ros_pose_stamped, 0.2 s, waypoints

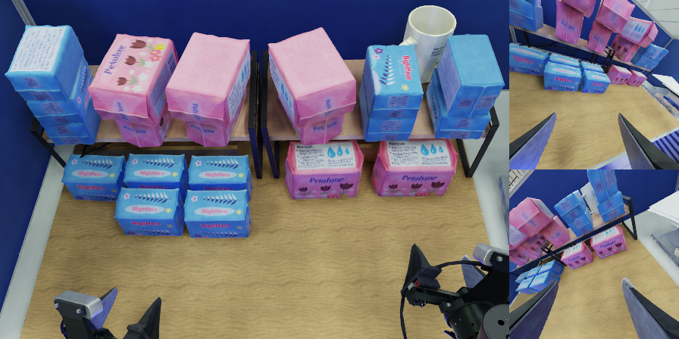R 294 -225 184, 94 16 -30, 0 -89 -46, 89. L 233 238 133, 91 -35 -21, -26 -89 36, 89. Camera 5 -5 859, 54 8 -83, 5 -100 -6
right_pose: {position: {x: 0.2943, y: -0.2248, z: 0.1838}, orientation: {x: -0.795, y: 0.133, z: -0.559, w: 0.193}}
right_gripper: {position: 0.0886}
left_pose: {position: {x: 0.2329, y: 0.2377, z: 0.1333}, orientation: {x: 0.778, y: 0.005, z: 0.585, w: 0.229}}
left_gripper: {position: 0.0886}

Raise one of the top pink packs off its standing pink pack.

right_pose: {position: {x: 0.3272, y: -0.1682, z: 0.2148}, orientation: {x: -0.761, y: 0.218, z: -0.544, w: 0.280}}
